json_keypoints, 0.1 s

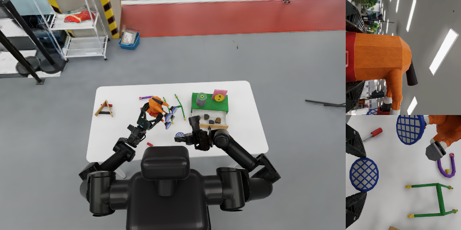R 374 -80 121, 43 43 -80, 35 -89 -29, 62. L 523 50 265, 71 -58 40, -63 -77 0, 72. Camera -96 -15 1280, 47 -2 -88, -3 -100 0
{"right": {"points": [322.0, -131.1, 216.9, 359.4, -43.4, 133.3, 387.8, -116.7, 109.4]}, "left": {"points": [438.0, 119.0, 217.2, 494.2, 13.9, 265.5, 552.3, 85.2, 265.3]}}

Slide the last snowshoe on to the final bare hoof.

{"right": {"points": [319.4, -147.7, 221.9, 370.6, -70.8, 142.7, 381.6, -106.2, 125.9]}, "left": {"points": [438.2, 119.2, 217.1, 507.3, 30.1, 265.4, 539.5, 69.5, 265.3]}}
